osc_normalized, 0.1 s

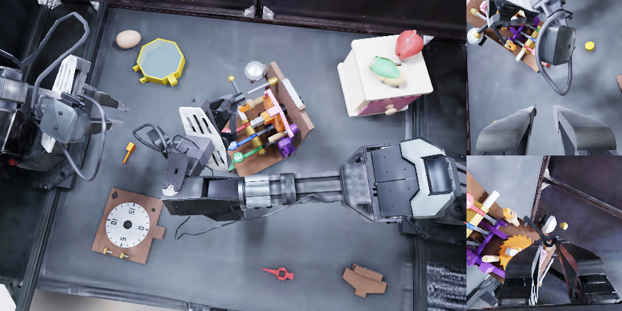R 96 23 188, 89 -23 -39, 44 30 85, 16. L 36 216 216, 15 -62 -77, -89 26 -37, 17. Camera -128 -18 718, 23 4 -97, 13 -99 -1

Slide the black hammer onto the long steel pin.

[0.005, -0.002, 0.001, 0.000, 0.000, 0.000, 1.00, 0.000, 0.000, 0.000, 0.000, 0.000, 0.000, 0.46]
